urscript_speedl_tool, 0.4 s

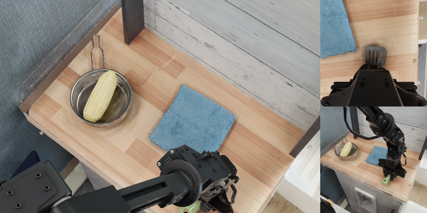R 62 746 164, 1 100 0, 71 0 -70, 17. Camera 766, 0 92 39, 100 0 0

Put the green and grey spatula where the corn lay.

speedl(in_tool([0.001, -0.001, 0.002, 0.00, 0.00, 0.00]), a=5)
rq_move(255)
